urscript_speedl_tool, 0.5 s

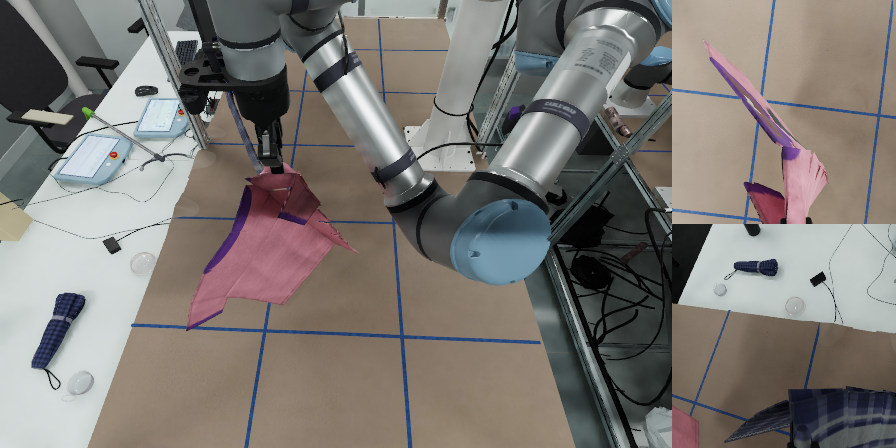R -265 397 856, -29 91 -30, -21 24 95, 12. L -105 413 419, 0 100 0, -7 0 100, 12. Camera 1001, -1 81 58, 100 1 0

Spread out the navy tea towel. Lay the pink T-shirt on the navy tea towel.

speedl(in_tool([0.001, 0.001, 0.002, 0.00, 0.00, 0.00]), a=5) # right
rq_move(254) # right
speedl(in_tool([0.000, 0.000, -0.001, 0.00, 0.00, 0.00]), a=5) # left
rq_move(255) # left
